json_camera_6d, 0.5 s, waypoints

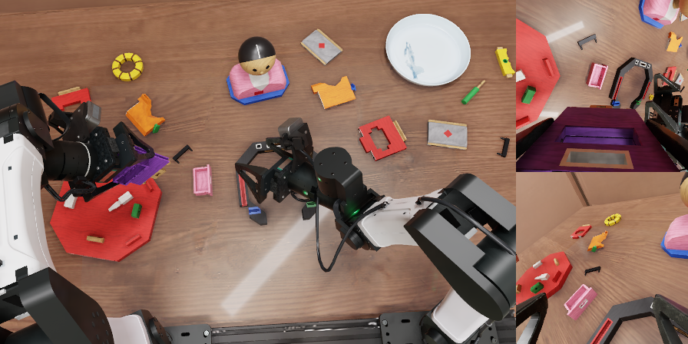R -3 -31 804, -79 -41 45, 61 -52 60, 92. L -208 -11 722, 53 3 85, 74 -52 -44, 80. Camera 850, -2 -33 -94
{"right": {"position": [-0.003, -0.031, 0.804], "rotation": [0.016, -0.749, -0.662, 0.608, -0.518, 0.601], "gripper": 0.092}, "left": {"position": [-0.208, -0.011, 0.722], "rotation": [-0.422, -0.856, 0.299, 0.735, -0.516, -0.439], "gripper": 0.080}}

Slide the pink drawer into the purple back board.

{"right": {"position": [-0.022, -0.010, 0.826], "rotation": [-0.311, -0.587, -0.747, 0.343, -0.803, 0.488], "gripper": 0.093}, "left": {"position": [-0.204, -0.003, 0.723], "rotation": [-0.406, -0.861, 0.307, 0.734, -0.507, -0.451], "gripper": 0.040}}
